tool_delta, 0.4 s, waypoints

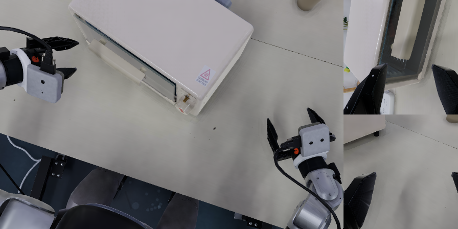R 243 755 140, -22 37 90, 97 -5 25, 82. L -182 644 232, 69 60 40, -23 71 -67, 51. Camera 822, 0 98 19, 100 0 0

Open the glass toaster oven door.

L540495504496501524493
